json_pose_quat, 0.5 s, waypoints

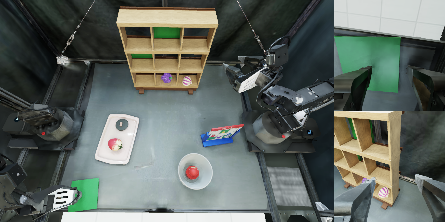R 143 -237 310, 83 52 -17, 53 -85 -1, 60. L -270 344 16, 1 -11 -99, -12 99 -11, 56. Camera -259 -7 723, 46 -1 -89, 1 -100 2
{"right": {"position": [0.143, -0.237, 0.310], "rotation": [0.180, -0.737, -0.209, -0.617], "gripper": 0.060}, "left": {"position": [-0.270, 0.344, 0.016], "rotation": [0.000, 0.062, -0.996, 0.056], "gripper": 0.056}}

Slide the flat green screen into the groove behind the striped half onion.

{"right": {"position": [0.143, -0.237, 0.309], "rotation": [0.179, -0.737, -0.211, -0.617], "gripper": 0.061}, "left": {"position": [-0.267, 0.314, 0.016], "rotation": [-0.001, 0.063, -0.996, 0.056], "gripper": 0.055}}
